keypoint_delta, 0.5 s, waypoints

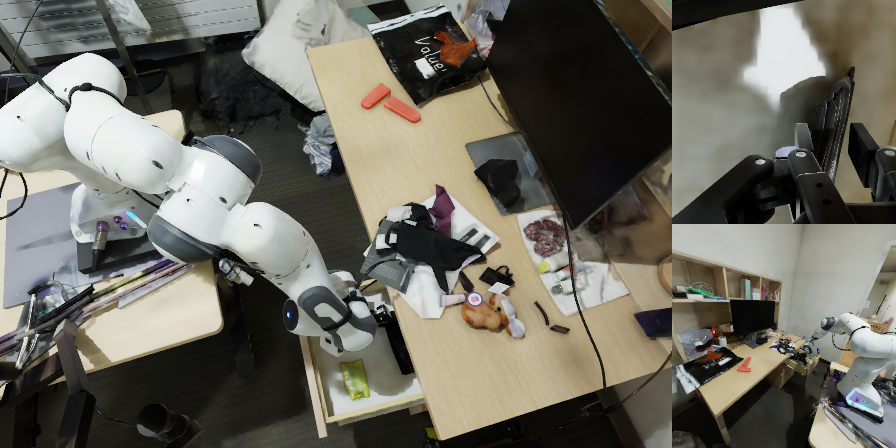R 135 1180 300, 69 71 15, 67 -70 25, 28. Camera 1024, 0 89 45, 100 0 0

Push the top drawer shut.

R508512500480521492519481507
